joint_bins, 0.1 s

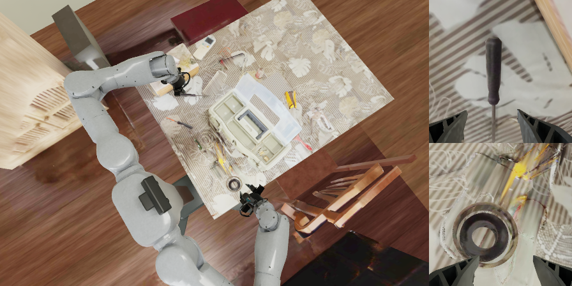R joints 16 -20 -45 -108 30 -11 44, 327 -153 91, -1 62 -79, 91 33 24, 40. L joints 12 2 4 -99 134 -49 42, 364 425 93, 22 -15 -97, 56 83 0, 38. Camera 216 -70 1213, 10 16 -98, 84 -55 0

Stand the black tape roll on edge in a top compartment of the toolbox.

121 124 127 125 120 128 110 134 130 125 130 130 124 131 122 122
